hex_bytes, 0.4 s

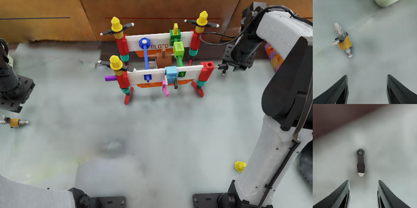R 295 500 406, 7 98 18, 92 1 -38, 38. L -440 446 223, -45 89 5, 14 1 99, 52. Camera 553, 0 90 43, 100 0 0

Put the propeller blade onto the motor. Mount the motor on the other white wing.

8078038018008008009DA8527498B389E8816AE789
